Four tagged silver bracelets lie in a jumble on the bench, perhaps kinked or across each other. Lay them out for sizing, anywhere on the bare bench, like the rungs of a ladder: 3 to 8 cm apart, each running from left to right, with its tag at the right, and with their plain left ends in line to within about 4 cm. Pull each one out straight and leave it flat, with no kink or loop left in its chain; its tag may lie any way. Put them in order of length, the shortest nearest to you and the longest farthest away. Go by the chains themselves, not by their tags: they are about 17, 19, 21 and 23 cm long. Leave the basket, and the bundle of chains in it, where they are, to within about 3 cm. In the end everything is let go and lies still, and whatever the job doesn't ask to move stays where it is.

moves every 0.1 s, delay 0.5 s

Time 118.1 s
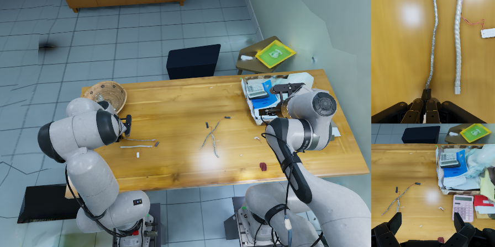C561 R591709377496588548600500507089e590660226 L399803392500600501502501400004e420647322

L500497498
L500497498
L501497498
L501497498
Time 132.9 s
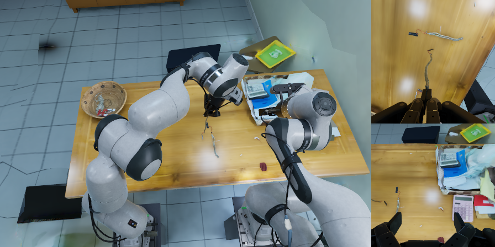C561 R591709377496588548600500507089e590660226 L521733388472596492533502406005e457643311

hold
hold
L499501499
L499501499
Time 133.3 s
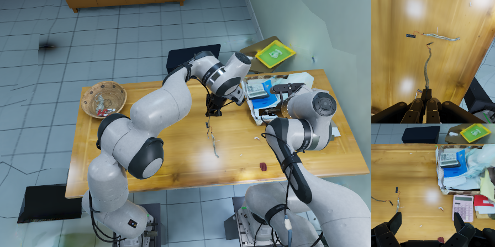C561 R591709377496588548600500507089e590660226 L523732388471595491530500405005e458644312

L499501499
L499501499
L499501499
L499501499
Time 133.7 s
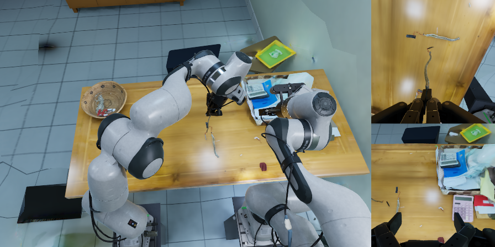C561 R591709377496588548600500507089e590660226 L523731388472595491530500405005e458644312

L500501498
L500501498
L500501498
L500501498
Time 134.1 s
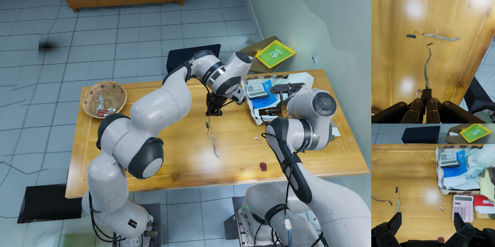C561 R591709377496588548600500507089e590660226 L523731388472595491530500405005e458644312

hold
hold
hold
hold
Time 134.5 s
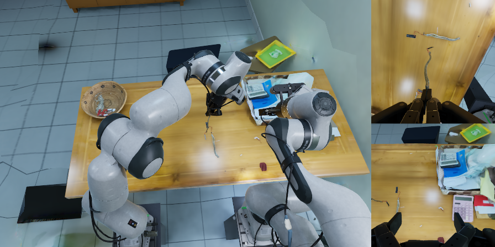C561 R591709377496588548600500507089e590660226 L523731388472595491530500405005e458644312

hold
hold
hold
hold
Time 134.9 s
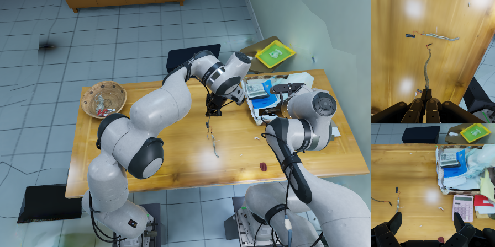C561 R591709377496588548600500507089e590660226 L523731388472595490530499405005e458644312

hold
hold
hold
hold
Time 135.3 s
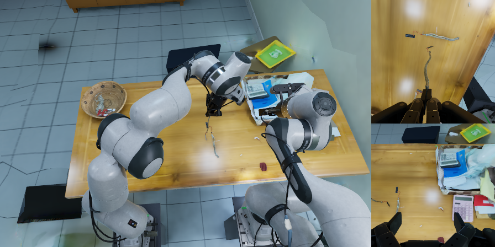C561 R591709377496588548600500507089e590660226 L523731388472595490530499405005e458644312

hold
hold
hold
L490508507
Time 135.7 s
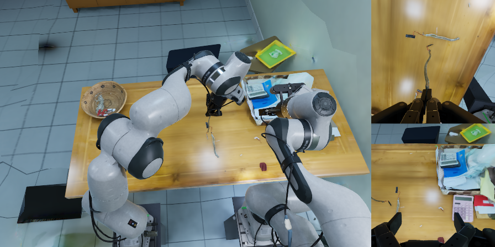C561 R591709377496588548600500507089e590660226 L523731388472595491530499405005e458644312

L479516514
L469523520
L471519518
L469519519
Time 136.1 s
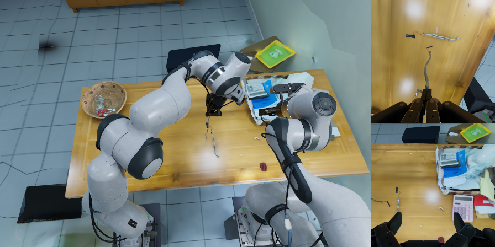C561 R591709377496588548600500507089e590660226 L523731388472596491530500405005e458644312

L469519519
L466521521
L472517517501503502495
L469518518501503502495
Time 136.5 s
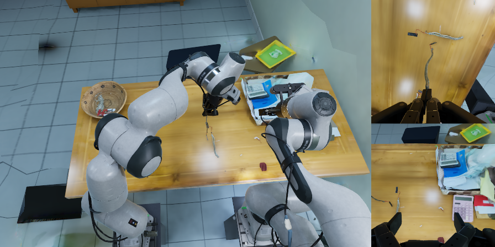C561 R591709377496588548600500507089e590660226 L518736391473596490531499405005e457644313

L467518519501504502495
L462521522502504502495
L469516518502504503495
L466516515501506503495
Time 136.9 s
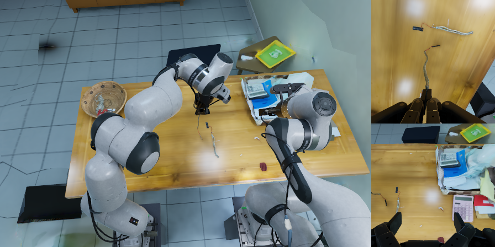C561 R591709377496588548600500507089e590660226 L511741395474596489532498405005e454644314

L465516513501508503495
L461518512501509502495
L454518509502511502495
L451517506502513502495
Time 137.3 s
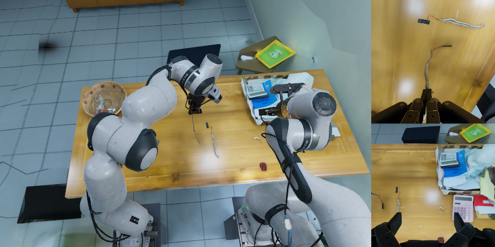C561 R591709377496588548600500507089e590660226 L501748401474596489531498405005e452644315

L450515503502514503495
L450515500501514502495
L451516500501514502495
L451516500501514502495
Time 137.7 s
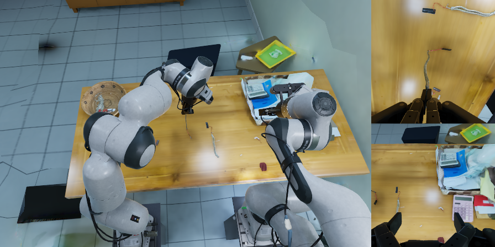C561 R591709377496588548600500507089e590660226 L491754404473596490527498404005e450644316

L452518500502512501495
L454519500502511500495
L456520500501510499495
L457522500501508498495
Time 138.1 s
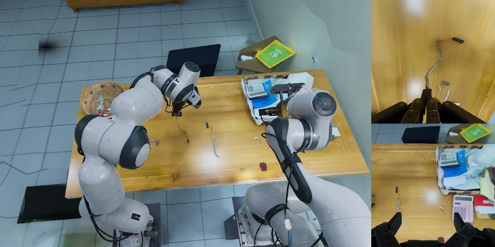C561 R591709377496588548600500507089e590660226 L479759405473596493518498402005e446642314

L458524501501506497495
L459525502501505496495
L460526501501504496495
L461528502500503495495
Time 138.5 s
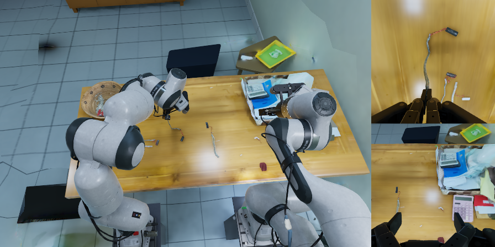C561 R591709377496588548600500507089e590660226 L464767405474597497507499400005e442640312

L464529502500503495495
L465531503499502494495
L466534504499502494495
L466535504499502493495
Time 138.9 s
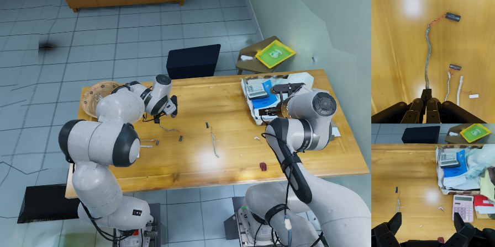C561 R591709377496588548600500507089e590660226 L452774404479598499504500400005e438640312

L466536505499502493495
L465536505499502493495
L465535506499503494495
L464534506499503494495
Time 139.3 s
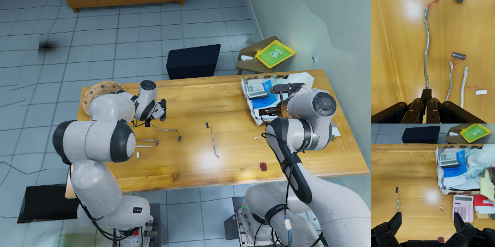C561 R591709377496588548600500507089e590660226 L440782404484599500503500400005e435641314

L463533506499503495495
L466529506499502495495
L466524507499502496495
L468520509499503497495
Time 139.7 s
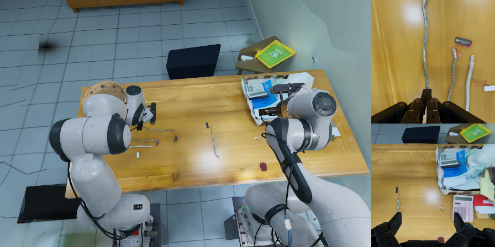C561 R591709377496588548600500507089e590660226 L428791403492600500504500400005e430643319

L470516511500503497495
L480512512500503498495
L484510512499503499495
L487508512
